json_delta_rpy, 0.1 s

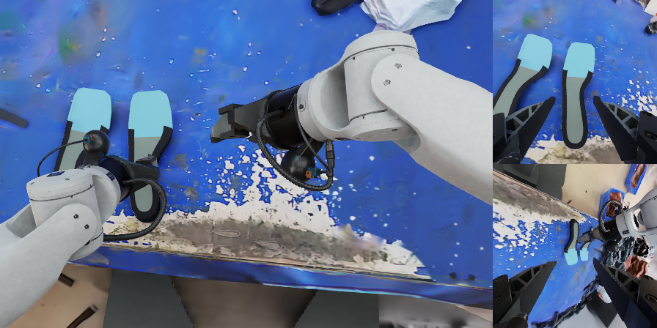R 370 23 245, 6 62 -78, -21 78 59, 70. L 376 207 80, 54 -7 -84, 13 -98 16, 70. Camera 110 -10 927, 31 2 -95, 6 -100 0

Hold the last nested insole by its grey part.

{"left": {"position": {"x": 3.4, "y": 15.3, "z": -4.2}, "rotation": {"roll": 0.8, "pitch": 0.0, "yaw": -2.1}}}
